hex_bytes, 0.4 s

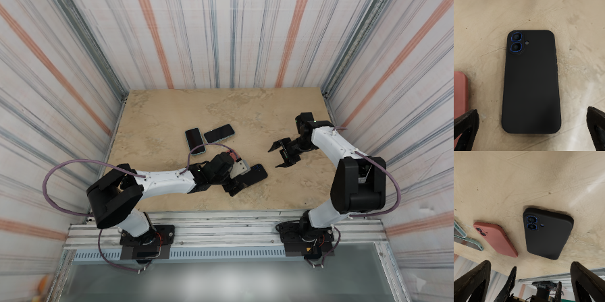R 194 750 394, -55 84 3, 40 29 -87, 65. L 45 779 324, 62 72 31, 46 -1 -89, 93. Camera 849, 0 87 50, 100 0 0

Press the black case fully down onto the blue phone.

9057E96FF8047F08040107927FF80F80379A7F9001
